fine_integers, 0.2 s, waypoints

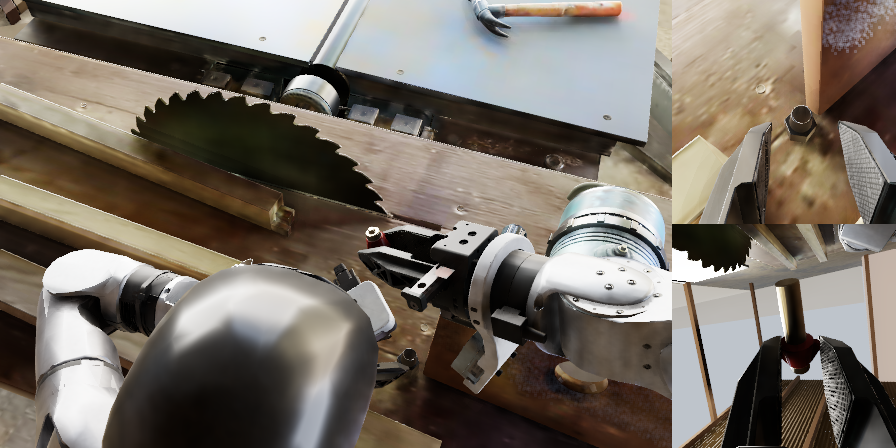R 199 -15 273, 29 86 -41, -91 38 15, 19. L 226 -32 57, 54 -61 -58, -74 -67 0, 36. Camera -73 -72 672, 57 19 -80, 32 -95 0
19906,-1487,27269,-10866,18095,8837,1882,22602,-3230,5681,22843,-10206,11797,3590

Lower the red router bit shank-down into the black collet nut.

19889,-1493,27247,-10873,18098,8833,0,22937,-4120,4791,22809,-10222,11786,3192
